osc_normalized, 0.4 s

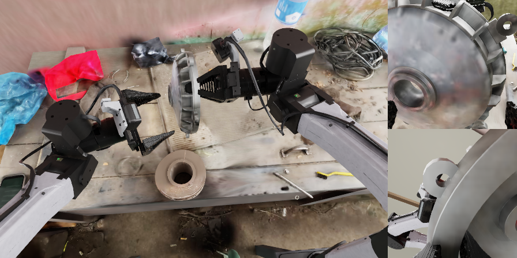R 376 2 323, 0 100 -5, 42 -5 -91, 14. L 355 72 256, 33 -94 -7, -93 -31 -18, 94. Camera 109 17 704, 42 -3 -91, -7 -100 0

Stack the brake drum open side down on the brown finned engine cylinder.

[0.000, 0.000, -0.002, 0.000, 0.000, 0.000, 1.00, 0.002, -0.018, -0.011, 0.003, -0.015, -0.013, -1.00]
